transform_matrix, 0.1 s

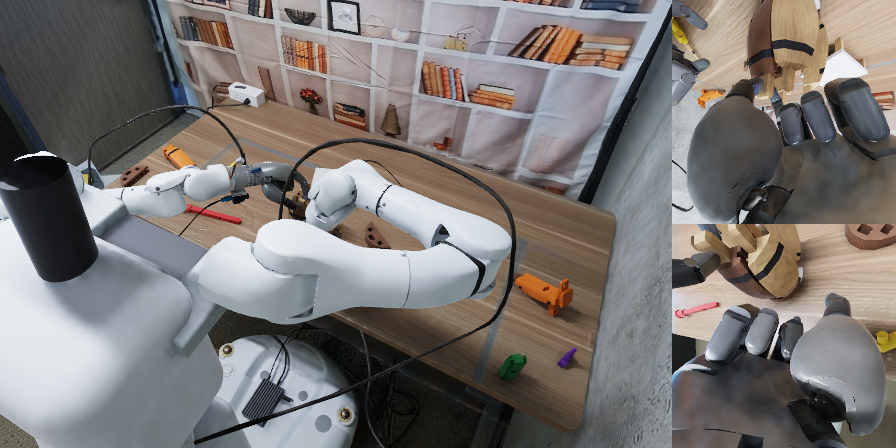R 396 -82 104, 80 2 -60, 39 -79 48, 46, tips -65 -136 233, -63 -194 232, -28 -136 138, -7 -141 132, 7 -152 120. L 449 10 168, 7 -49 -87, 99 12 1, 8, tips -58 158 216, -60 178 218, -32 148 126, -15 158 120, 5 162 111. Camera -231 -439 965, 60 31 -73, 46 -89 0
right matrix: 0.466 0.385 0.797 0.396 0.617 -0.787 0.019 -0.082 0.634 0.483 -0.604 0.104; gripper: 0.046; thumb: -0.065 -0.136 0.233; index: -0.063 -0.194 0.232; middle: -0.028 -0.136 0.138; ring: -0.007 -0.141 0.132; little: 0.007 -0.152 0.120
left matrix: -0.093 0.993 0.070 0.449 0.864 0.116 -0.490 0.010 -0.495 0.015 -0.869 0.168; gripper: 0.008; thumb: -0.058 0.158 0.216; index: -0.060 0.178 0.218; middle: -0.032 0.148 0.126; ring: -0.015 0.158 0.120; little: 0.005 0.162 0.111

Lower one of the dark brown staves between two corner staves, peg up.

right gripper: 0.049
left matrix: -0.095 0.993 0.065 0.449 0.864 0.115 -0.490 0.009 -0.494 0.010 -0.869 0.160; gripper: 0.000; index: -0.060 0.177 0.218
